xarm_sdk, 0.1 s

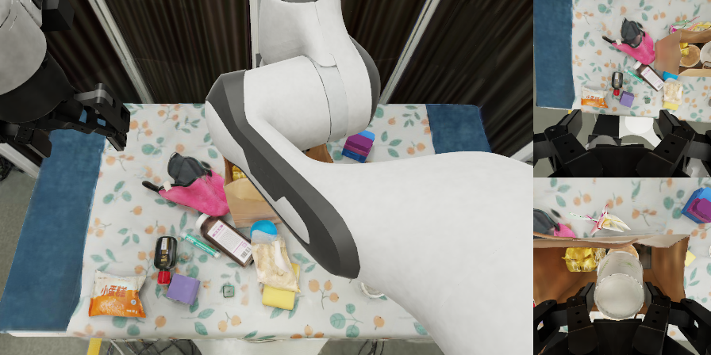R 515 -33 276, -3 1 -100, 14 -99 -1, 54. L 404 221 464, 0 -1 -100, 14 -99 0, 85. Camera 200 -25 860, 40 4 -92, 6 -100 -2
right.set_servo_cartesian([514.7, -33.3, 276.3, -179.2, 1.4, 8.0])
right.set_gripper_position(543)
left.set_servo_cartesian([404.1, 221.1, 463.7, 179.7, 0.3, 8.1])
left.set_gripper_position(848)

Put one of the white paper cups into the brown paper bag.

right.set_servo_cartesian([513.9, -32.0, 241.6, -177.7, 2.7, 8.5])
right.set_gripper_position(544)
left.set_servo_cartesian([404.1, 221.1, 463.6, 179.7, 0.3, 8.1])
left.set_gripper_position(847)
